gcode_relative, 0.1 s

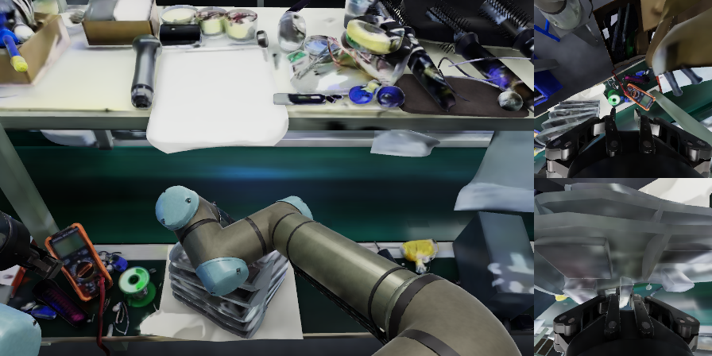R 515 18 154, 32 -35 -88, 45 87 -19, 20. L 360 358 351, 35 -1 -94, 45 88 16, 41. Camera -4 -4 952, 68 -3 -73, -2 -100 2

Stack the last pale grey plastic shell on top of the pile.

T1 G91 G1 X0.0 Y0.0 Z0.0 A0.0 B0.0 C0.0 S4.2
T2 G91 G1 X0.0 Y0.0 Z0.0 A0.0 B0.0 C0.0 S41.3
